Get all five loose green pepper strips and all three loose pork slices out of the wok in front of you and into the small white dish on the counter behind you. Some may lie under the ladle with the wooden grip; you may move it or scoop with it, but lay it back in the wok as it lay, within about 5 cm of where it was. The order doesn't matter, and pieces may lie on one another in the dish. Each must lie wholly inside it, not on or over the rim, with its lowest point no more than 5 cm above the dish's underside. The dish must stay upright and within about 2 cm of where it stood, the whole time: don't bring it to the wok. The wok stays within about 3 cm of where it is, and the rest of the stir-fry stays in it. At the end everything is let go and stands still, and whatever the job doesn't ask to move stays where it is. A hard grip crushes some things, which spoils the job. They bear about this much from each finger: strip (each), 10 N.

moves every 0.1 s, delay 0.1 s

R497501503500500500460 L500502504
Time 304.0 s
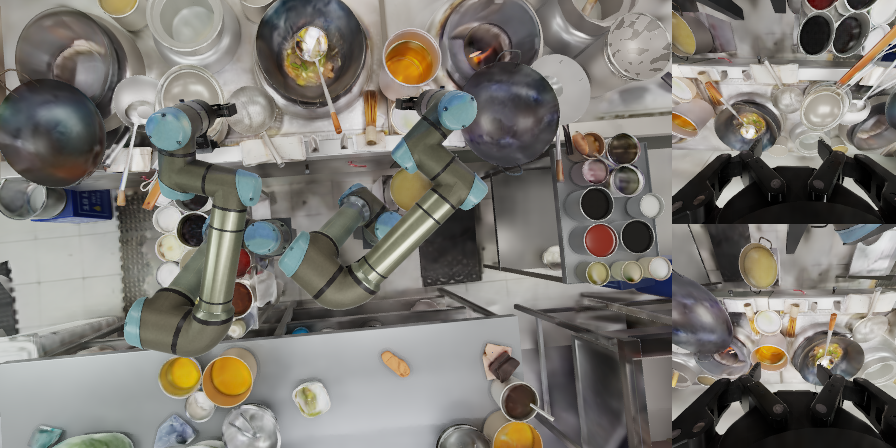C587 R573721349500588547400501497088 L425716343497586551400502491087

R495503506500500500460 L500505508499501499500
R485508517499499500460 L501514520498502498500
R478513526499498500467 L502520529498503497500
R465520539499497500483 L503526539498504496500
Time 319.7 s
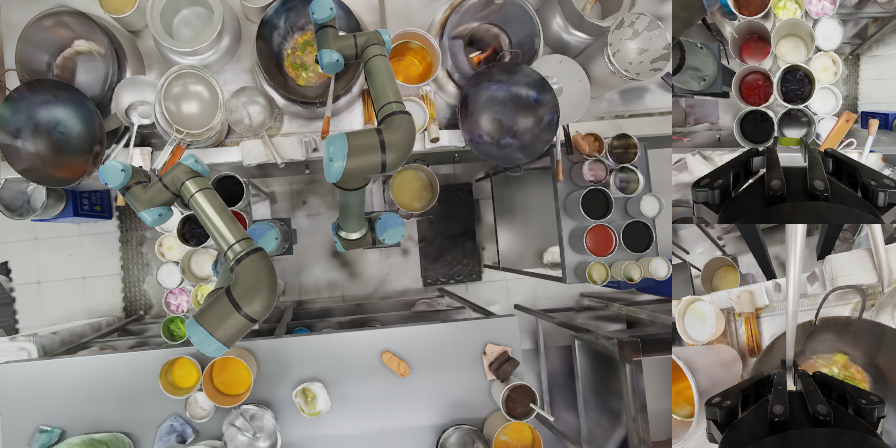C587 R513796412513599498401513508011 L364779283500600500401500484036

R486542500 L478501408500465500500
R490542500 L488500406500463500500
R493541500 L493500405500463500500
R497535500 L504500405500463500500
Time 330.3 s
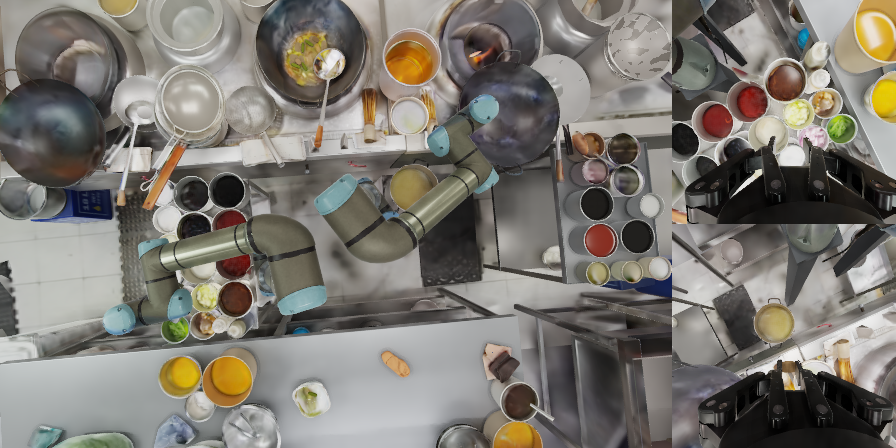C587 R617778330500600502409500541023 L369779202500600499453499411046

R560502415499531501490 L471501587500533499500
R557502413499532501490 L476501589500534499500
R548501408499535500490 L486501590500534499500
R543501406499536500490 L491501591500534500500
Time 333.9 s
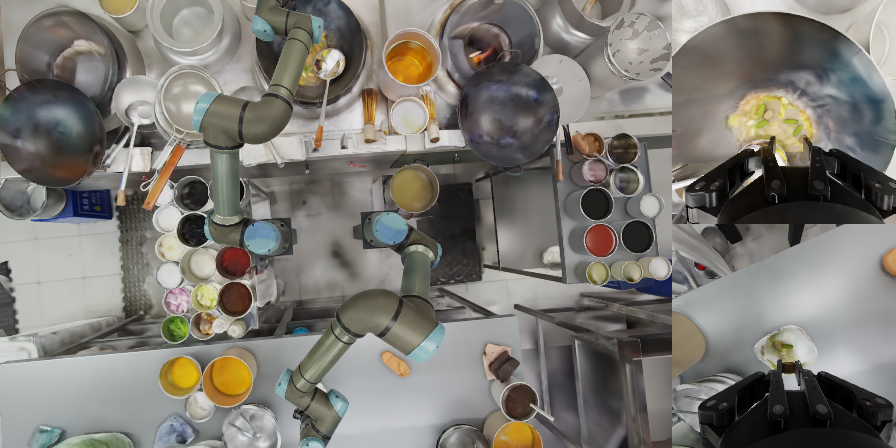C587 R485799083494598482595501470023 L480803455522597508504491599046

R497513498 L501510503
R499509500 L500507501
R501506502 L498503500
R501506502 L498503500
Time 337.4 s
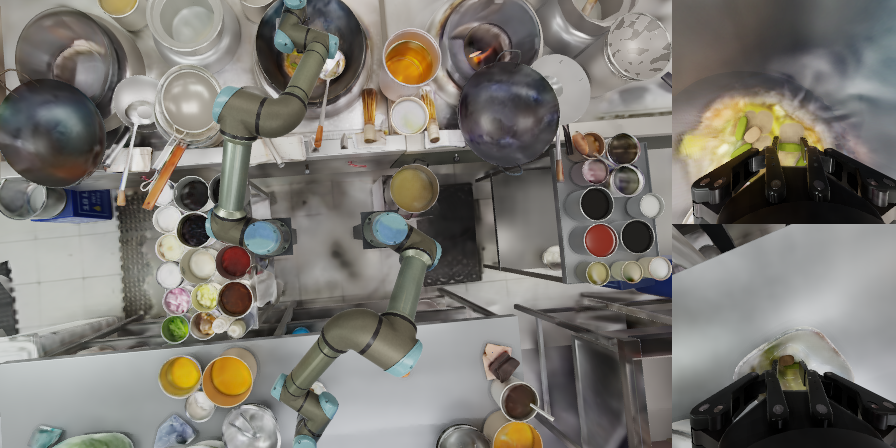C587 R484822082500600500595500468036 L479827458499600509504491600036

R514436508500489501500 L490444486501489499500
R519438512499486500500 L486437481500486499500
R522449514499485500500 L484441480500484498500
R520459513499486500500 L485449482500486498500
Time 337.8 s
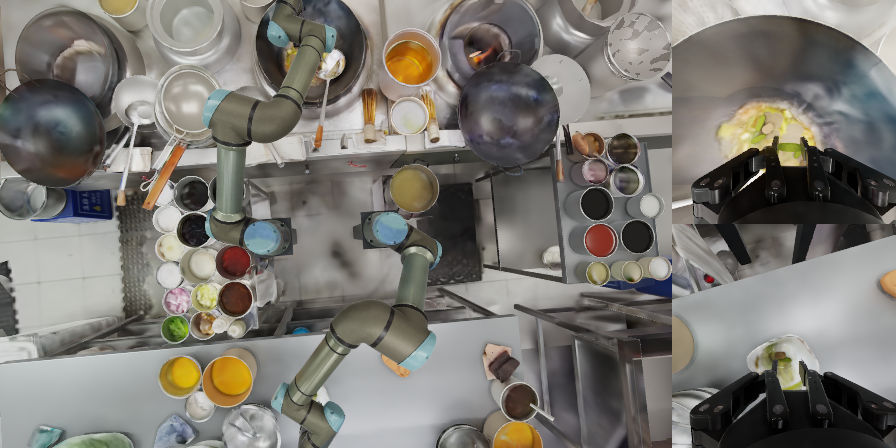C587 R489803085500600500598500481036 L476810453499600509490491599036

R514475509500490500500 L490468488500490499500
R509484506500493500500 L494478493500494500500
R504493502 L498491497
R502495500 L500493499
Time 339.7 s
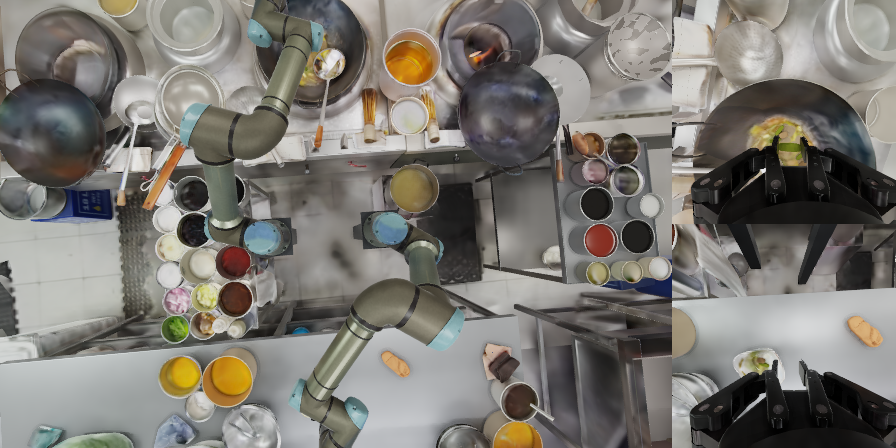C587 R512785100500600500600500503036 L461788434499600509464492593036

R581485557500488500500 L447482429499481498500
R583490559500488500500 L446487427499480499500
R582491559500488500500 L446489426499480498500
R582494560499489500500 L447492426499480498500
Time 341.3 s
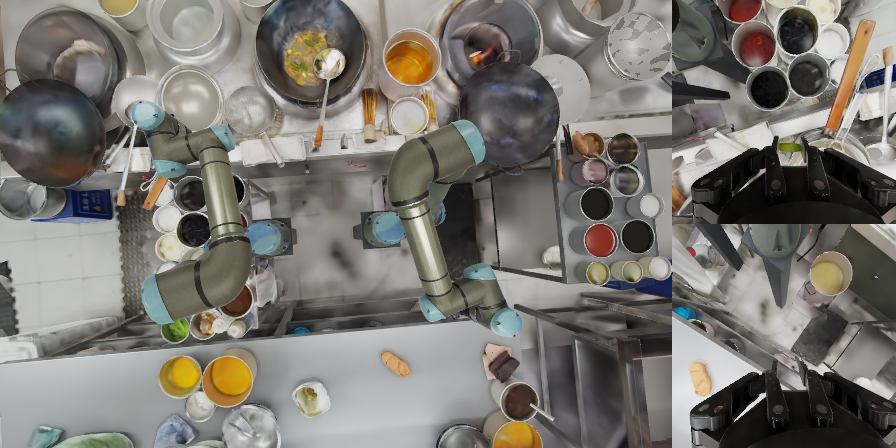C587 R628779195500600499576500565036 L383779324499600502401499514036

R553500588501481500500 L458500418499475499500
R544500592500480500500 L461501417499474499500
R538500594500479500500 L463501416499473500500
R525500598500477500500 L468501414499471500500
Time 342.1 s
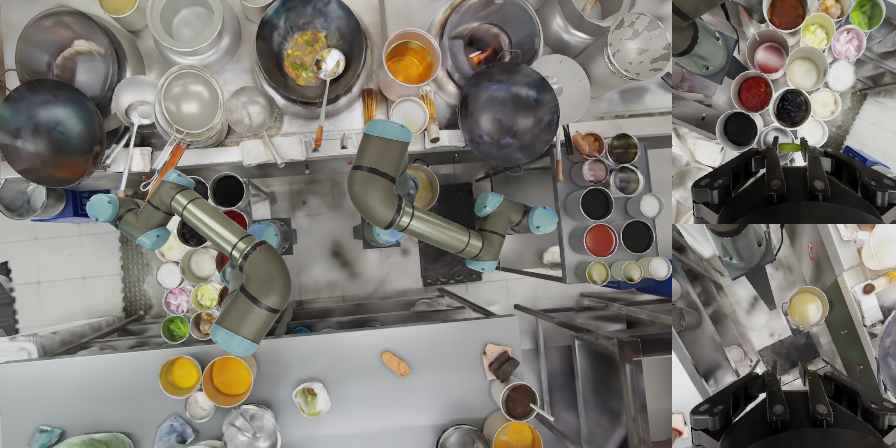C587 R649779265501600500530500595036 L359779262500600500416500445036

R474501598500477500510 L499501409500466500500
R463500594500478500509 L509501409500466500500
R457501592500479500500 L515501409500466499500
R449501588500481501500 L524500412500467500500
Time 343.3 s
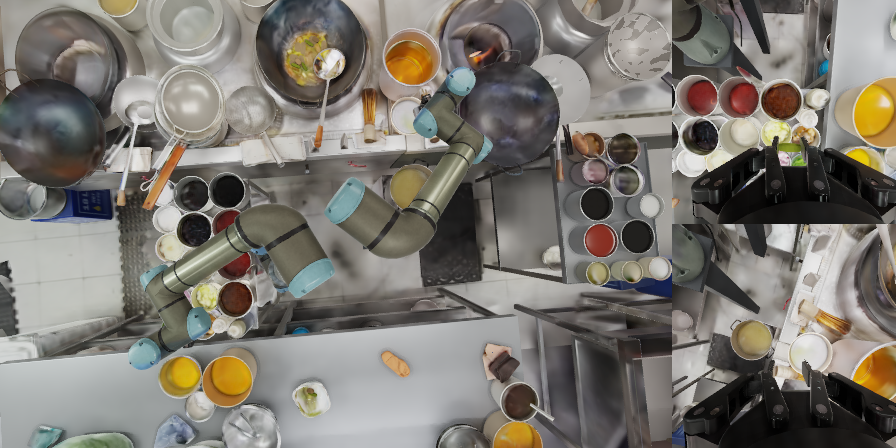C587 R592779360500600503461497592046 L392779170500600500519500402036

R428503574501486500500 L563501433500476500500
R427504573501487499500 L565501435500477500500
R426504572502487499500 L566502436500478500500
R426505571502488499500 L568502437500479500500
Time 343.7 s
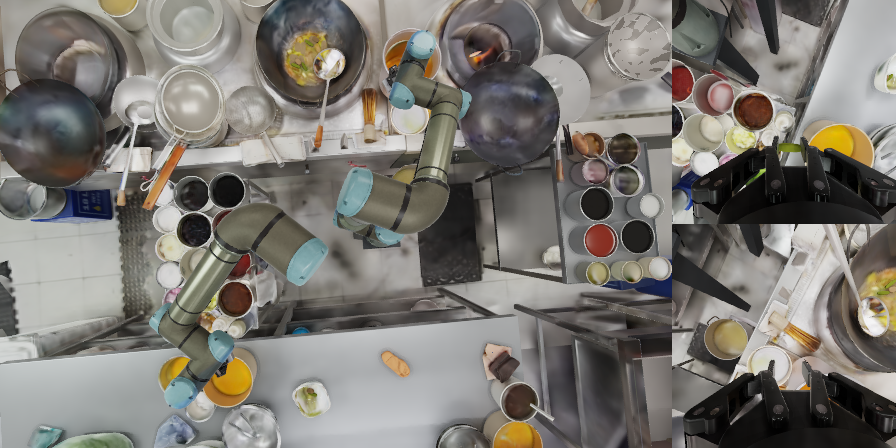C587 R569779384500600505448496585046 L412779149500600499544500410036

R426507571502488499500 L569504438500479500500
R426509571503488498500 L569505439500479500500
R425511570503488498500 L570507440499479501500
R425513569504488497500 L570510441498480501500
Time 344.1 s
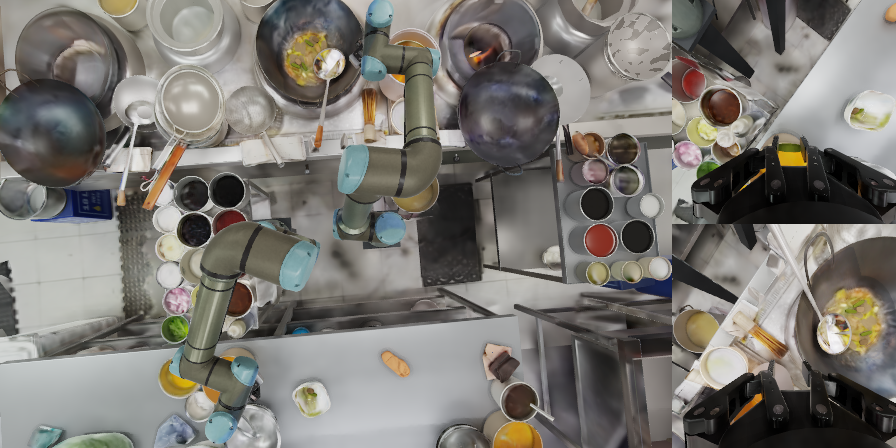C587 R539782414501600509433494574046 L440780123500600499569499428036

R425515569504488497500 L570513442498480501500
R425521568505488496500 L570518443497480502500
R426524568505488495500 L570521443496480503500
R430532564507489494500 L566529448494481504500
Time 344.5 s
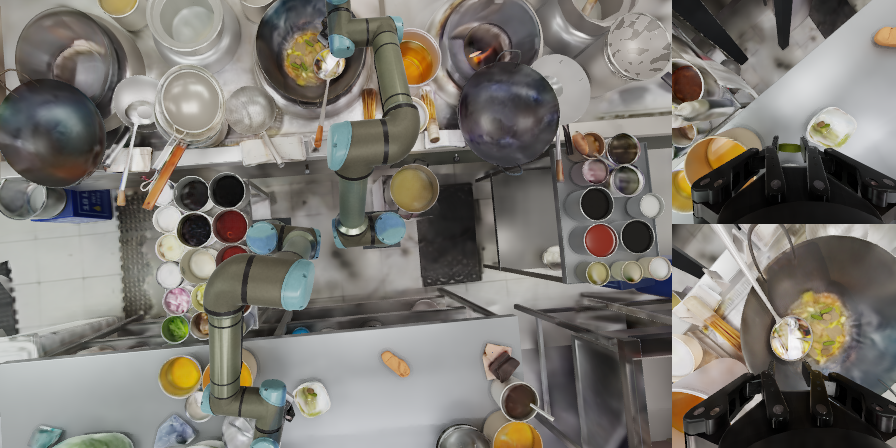C587 R511787439504599516422493563046 L465785101498600494585498448036

R434537560508489493500 L562534450493482504500
R448541547509492493500 L549538462492486504500
R460540536509493492500 L537537471492489505500
R479532519507497494500 L519528485494494504500
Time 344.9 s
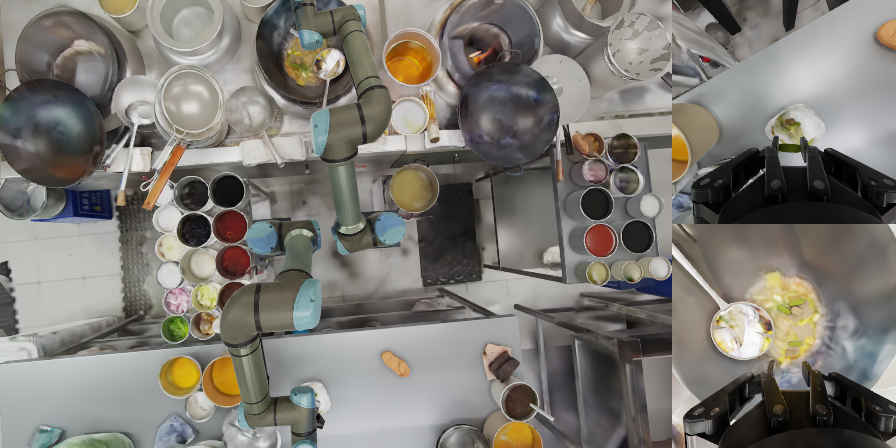C587 R491800458510596528415494553046 L484797085495598483594499465036

R488522511505498496500 L511520492497496502500
R497511503 L503510498
R499508501 L502506500
R501505500 L501503501
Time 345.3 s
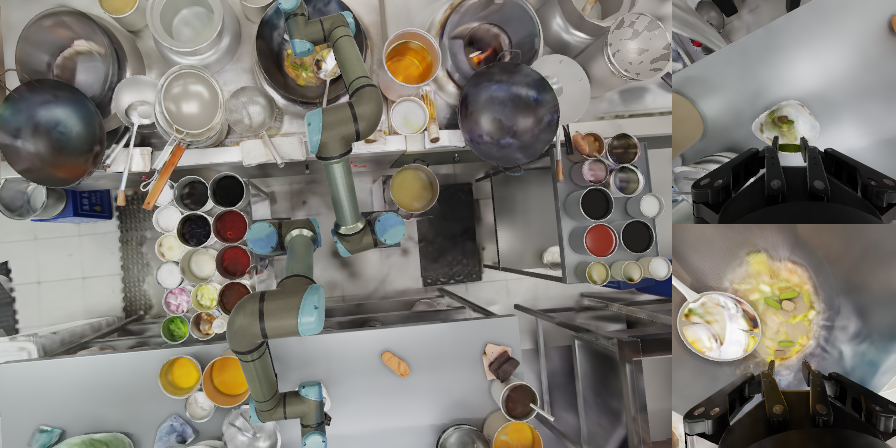C587 R488804461513594532414494551046 L487801083494598480595499468036

R501505500 L501503501
R500503500 L501503501
L500503501
L500502501
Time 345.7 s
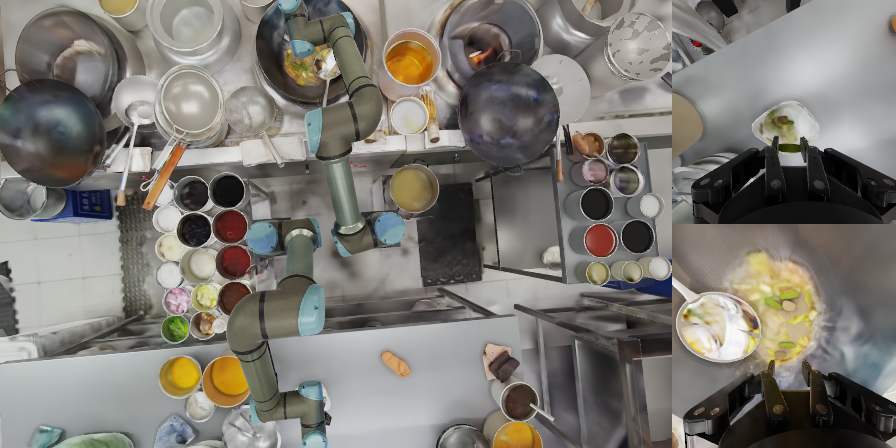C587 R488806461513594532414495551046 L487802083494598480595500468036

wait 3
R500502500499500501500 L500502500
R500503500498499501500 L500504500502500500500
R500508500495499503500 L500511500505500499500
R499512500493499504500 L500516500508501498500
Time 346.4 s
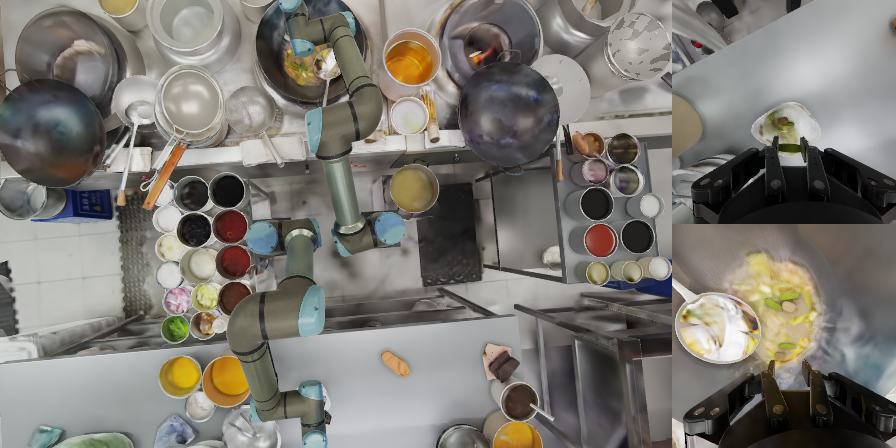C587 R488806461512595530414495551046 L487803084494598482595500468036

R499519501491499505500 L500524500510501497500
R498522501490499506500 L499528500511501496500
R499526501490499506500 L499531500509500497500
R499526501490499506500 L499531500507500497500
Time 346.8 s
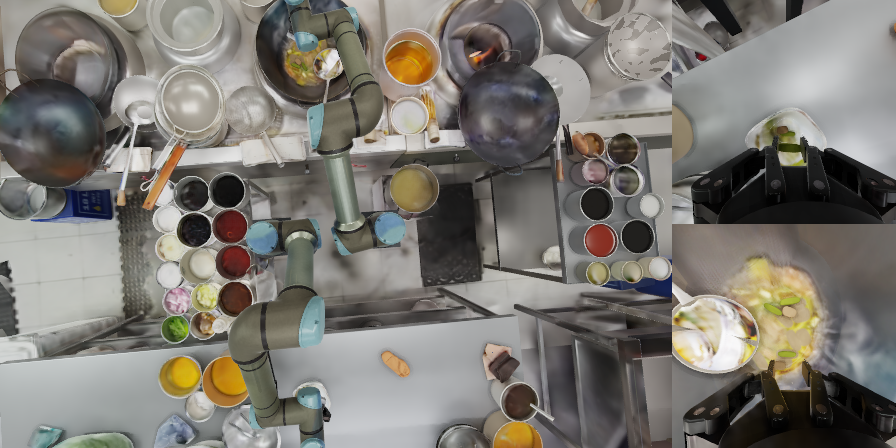C587 R488814461504598518414495550046 L487814084498600496594500467036

R499527502492499504500 L500532500504500499500
R499527502494499503500 L499532500503500499500
R500525502497500502500 L499528499
R500523502 L499524500
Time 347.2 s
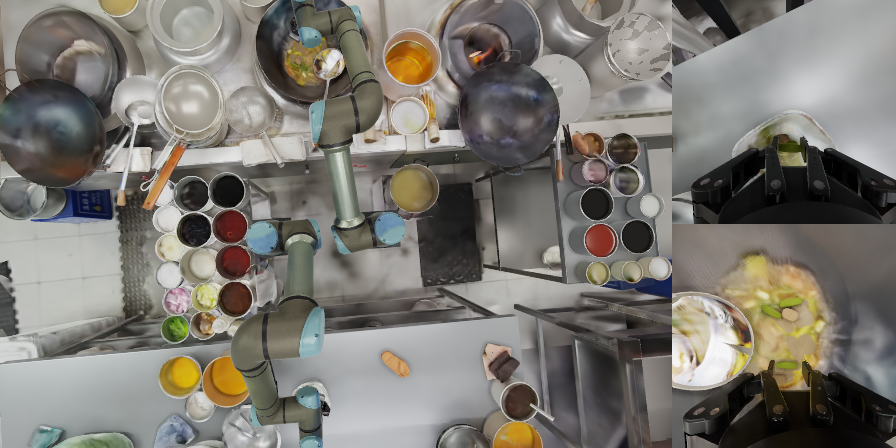C587 R487824462500600510413495550046 L487825084500600500595500468036

R500515502 L499516500
R500509501 L499510500
R500503500 L499504500500500500510
R500504500 L499502500500500500510
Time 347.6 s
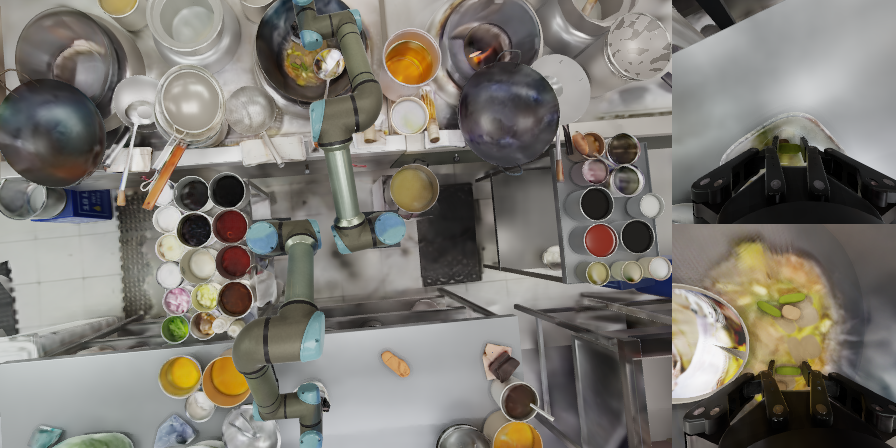C587 R487828462499600510414495550046 L487829084500600500595500468037

R500503500500500500490 L499501500500500500509
R500503500500500500490
R500501500500500500491 L499497499
R501502499 L499493499
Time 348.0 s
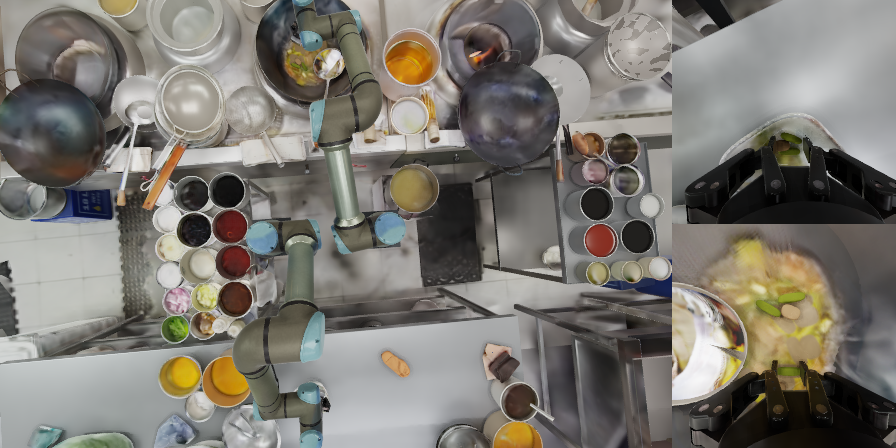C587 R487828462499599510414494550037 L487830084500600500595500468046

R501497498 L499479499
R501491498 L499467499
R504475495499501500500 L496451501499503500500
R507459494500502500500 L494444504499505500500
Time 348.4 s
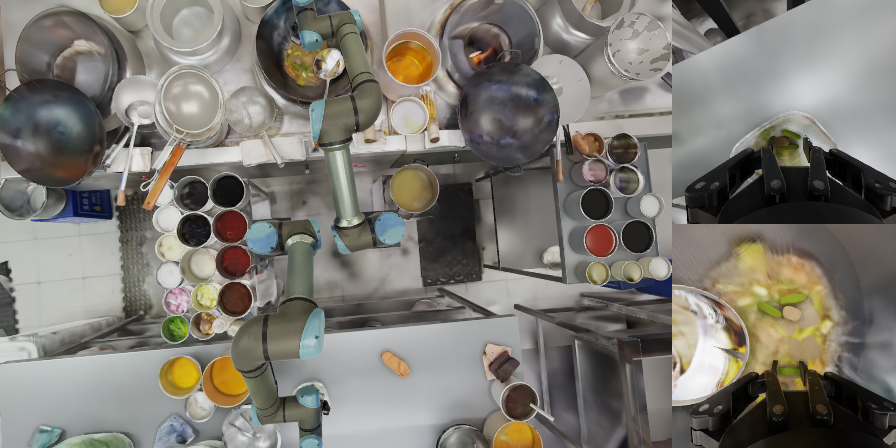C587 R487827461500600509414495550037 L487821085500600501594501467046

R513443489501505501500 L486440509499511500500
R518437485501507501500 L481442512500514500500
R520440484501507501500 L479453514500516500500
R518447486500506501500 L481463514500514500500
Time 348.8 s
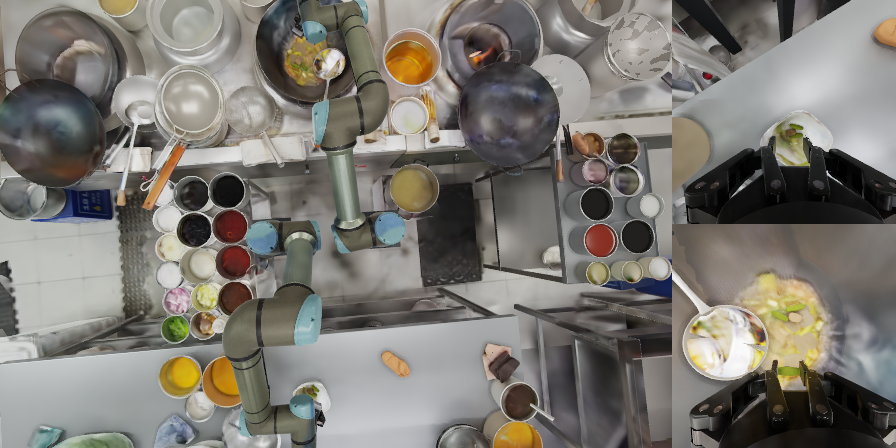C587 R493806456500600509418495557037 L481800089500600501588501453046

R512465491500504500500 L486477510499510500500
R507476495500503500500 L491485507499507500500
R502490498 L497494503
R501492500 L498496501
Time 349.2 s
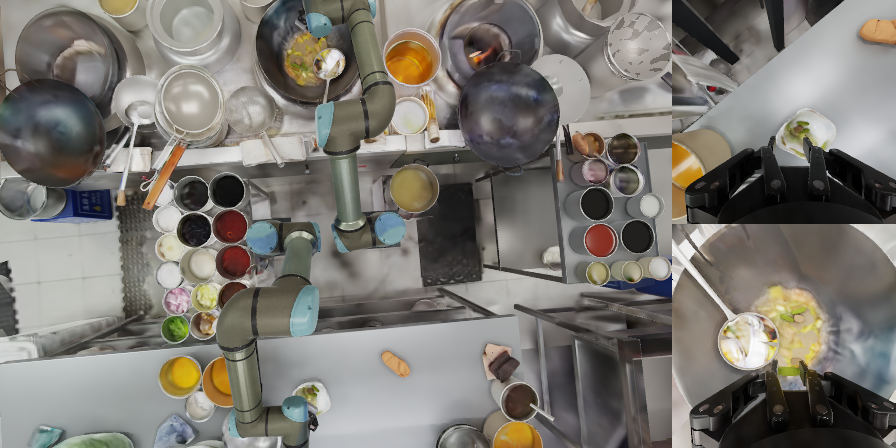C587 R496798454500600508420495560037 L477794092500600500583500444046

R501496500
R500496501 L499498499
R500496501
R500495501
R500496500
R500497500
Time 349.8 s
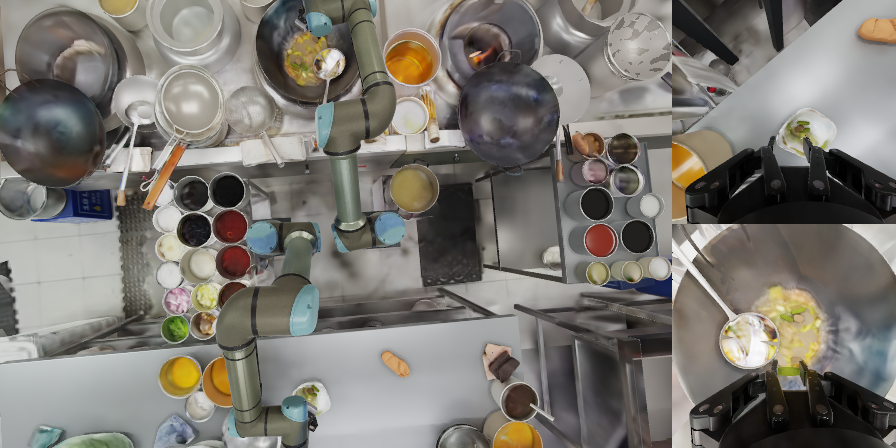C587 R497797454500600509420495560037 L477794092500600500583500444046

hold
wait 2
R503496497500501500500 L498496503
R505493495 L495493505500501500500
R518484484500504501500 L482485514500504500500
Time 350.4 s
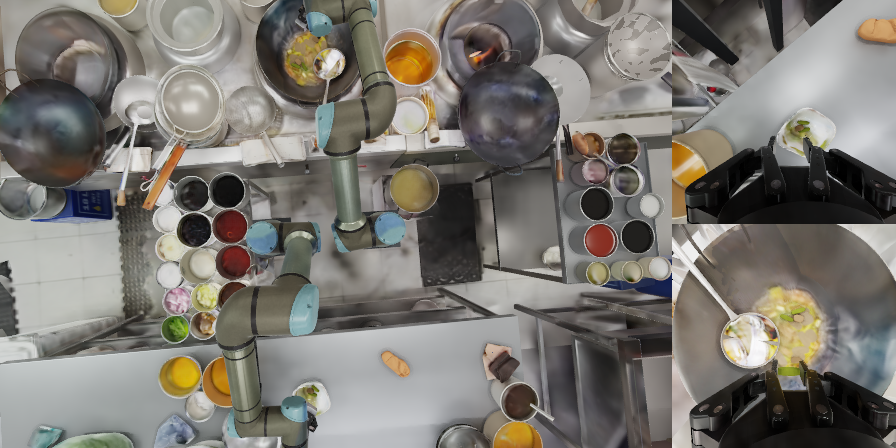C587 R497795453500600509421495561037 L476793092500600499583500444046

R529478475500506501500 L471480522501507500500
R549474457500510501500 L453476537501511500500
R560475447499511501500 L443477546500514500500
R571479436499513501500 L432481555500516500500
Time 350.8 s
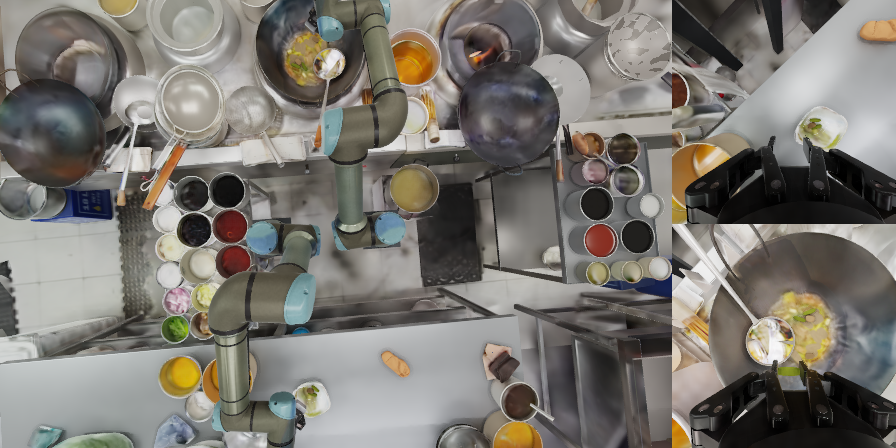C587 R513787439500600509427494568037 L462785104500600500575500434046

R573482434499513501500 L429485557500516500500
R575487431499514501500 L427491560500517500500
R575489432499514501500 L428493561500517500500
R574492431498514501500 L429495562500517500500
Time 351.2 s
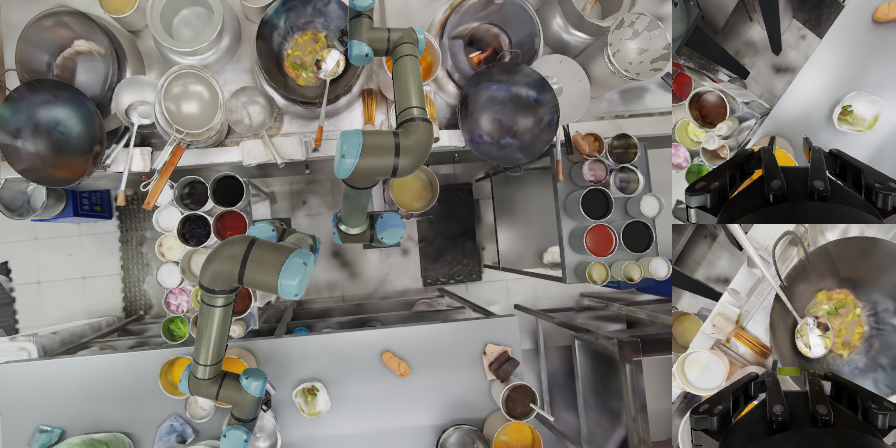C587 R539782414500600507440494580037 L436780126499600500559500419046

R574494431498514501500 L430497563500517500500
R574495430498514501500 L431499564500518500500
R574496429499514500500 L431500565500518500500
R573497428499514500500 L433500566500518499500
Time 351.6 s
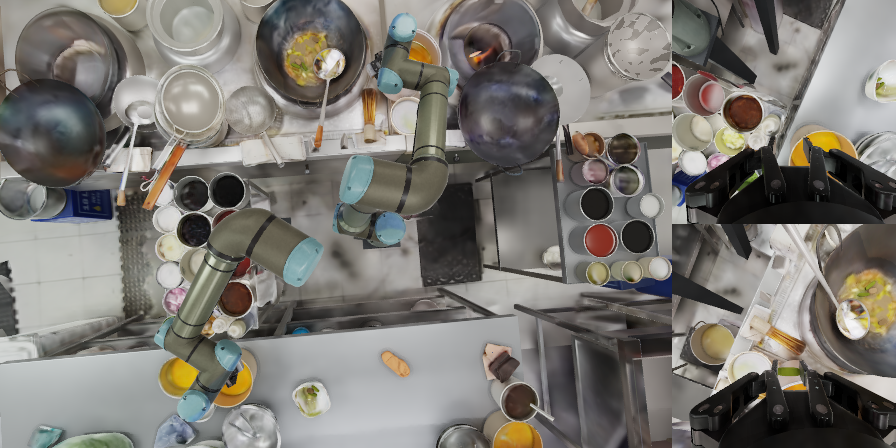C587 R566780388500600505456495589037 L410779149499600500540500408046

R573498428499514500500 L435501568500518499500
R572499427498515501500 L438501570500519500500
R571499427498515501500 L439501572500520500500
R570500425498515501500 L443501575500521500500
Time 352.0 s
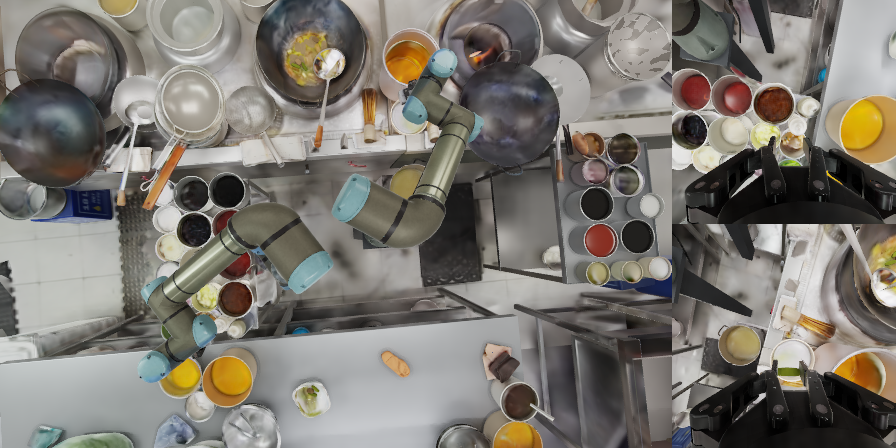C587 R593779361500600503473497596037 L387779175499600500517500401046

R569500425499515500500 L446501577500522499500
R567500422499516500500 L452502580500522500500
R565499421499517500500 L454501582500523500500
R562500418498518500500 L462501585500524500500
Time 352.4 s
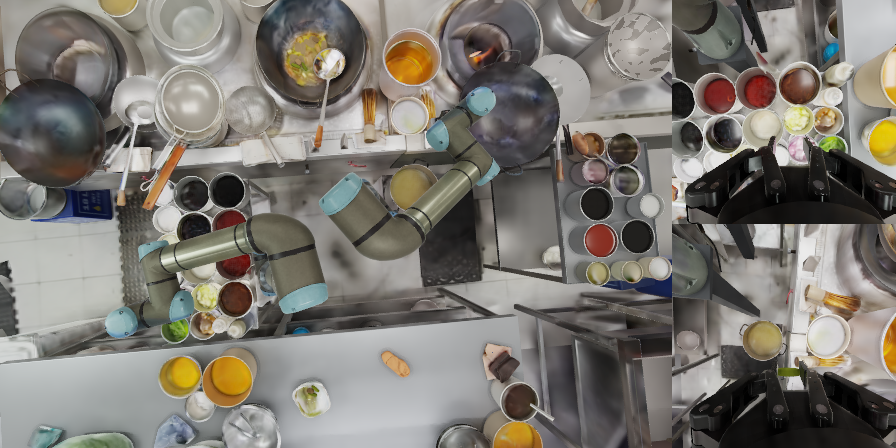C587 R617779332500600502493498600037 L368779204499600500488500401046

R560500417498519500500 L466501588500525499500
R556500414499520500500 L476501591500525499500
R552500412500521501500 L482502592500525499500
R544500408500522501500 L492501593500525500500
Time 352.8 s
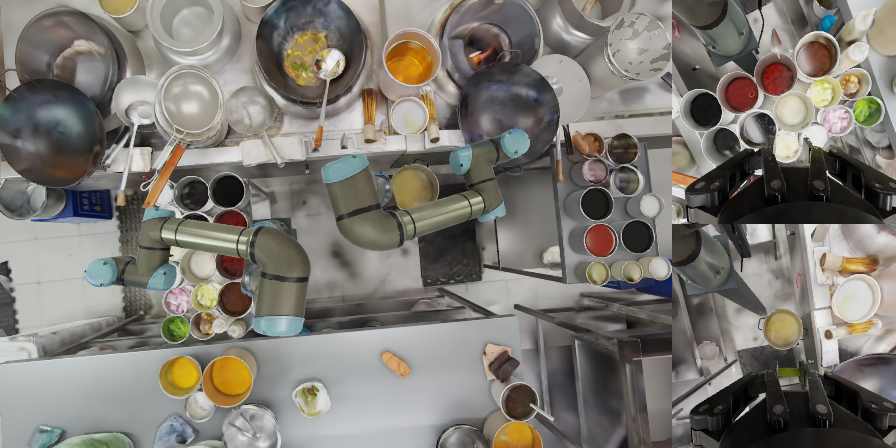C587 R638779301501600501518499598037 L358779237500600500458500409046

R538501405499523501500 L499501594500526500500
R528500402499525500500 L509501594500525500500
R521501400500525500500 L515501593500525500500
R508501398500526500500 L525501591501523500490
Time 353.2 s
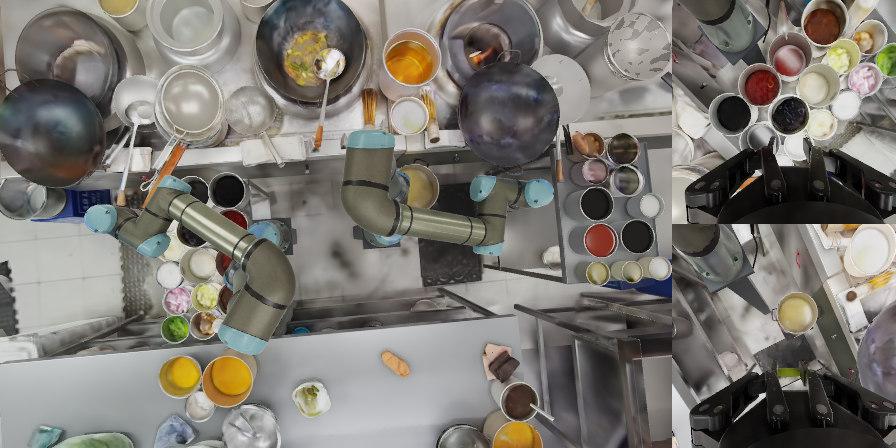C587 R649779265500600500548500588037 L361779272500600500431500428046

R500501398500525500500 L530502589501522500490
R486501399500525500500 L537502587501520500490
R478500400500524500500 L540502585500520500500
R465500404500523500500 L544501584500519500500
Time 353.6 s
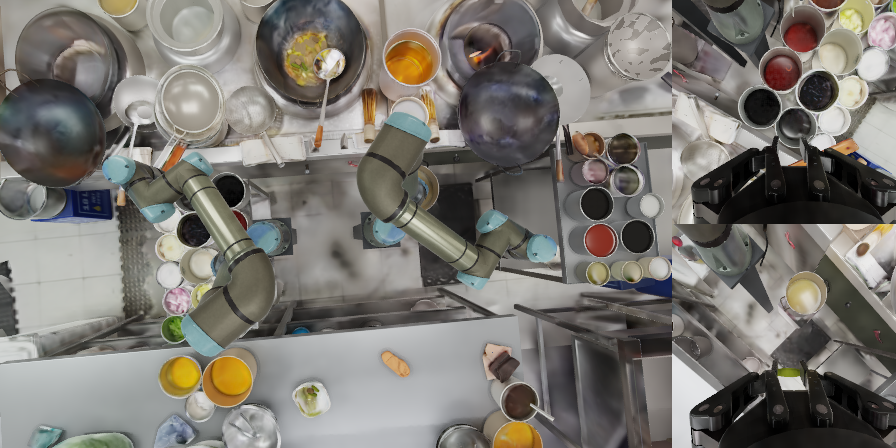C587 R647779232501600500570500571037 L372779300500600501416500446036

R458500408500522501500 L546501582500518500500
R448501412500520501500 L549501581501516500500
R443501415500519500500 L550501579501516500500
R436501419500517500500 L552502578501516500500
